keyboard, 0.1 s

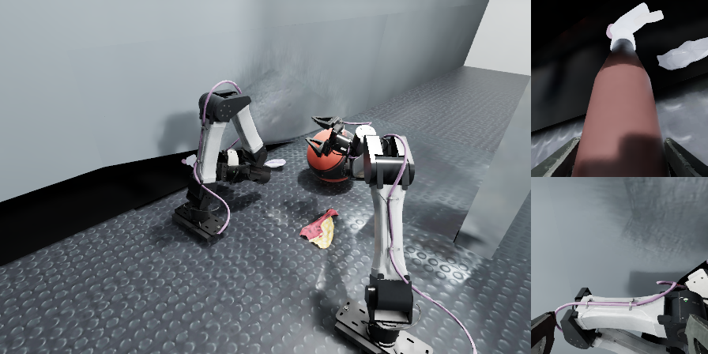R 158 409 939, -82 -23 52, -13 97 22, 82. L -195 623 1003, -78 35 52, 62 51 59, 51. Camera 691, 0 54 84, 100 0 0

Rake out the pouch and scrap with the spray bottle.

L> x40
